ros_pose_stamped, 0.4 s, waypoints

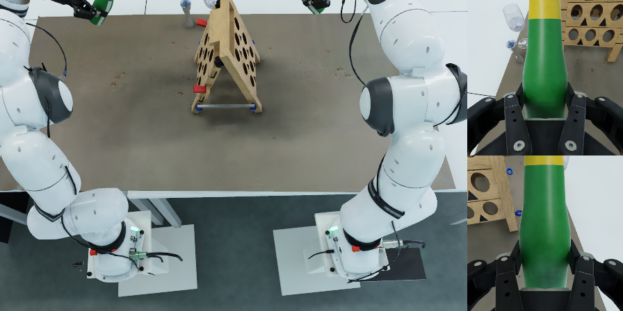R 711 -258 288, 30 63 -72, 95 -27 15, 55. L 670 415 298, 20 -70 -69, -98 -17 -11, 55. Camera -228 -16 1160, 39 1 -92, -1 -100 -2
right_pose: {position: {x: 0.7112, y: -0.2578, z: 0.2878}, orientation: {x: -0.722, y: -0.580, z: -0.339, w: 0.165}}
right_gripper: {position: 0.0550}
left_pose: {position: {x: 0.6699, y: 0.4151, z: 0.2979}, orientation: {x: 0.688, y: -0.610, z: 0.331, w: 0.213}}
left_gripper: {position: 0.0553}

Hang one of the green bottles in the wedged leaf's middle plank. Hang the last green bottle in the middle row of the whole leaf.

right_pose: {position: {x: 0.6759, y: -0.2359, z: 0.3025}, orientation: {x: -0.705, y: -0.703, z: -0.089, w: 0.016}}
right_gripper: {position: 0.0148}
left_pose: {position: {x: 0.6207, y: 0.3623, z: 0.3012}, orientation: {x: 0.695, y: -0.714, z: 0.079, w: 0.024}}
left_gripper: {position: 0.0155}
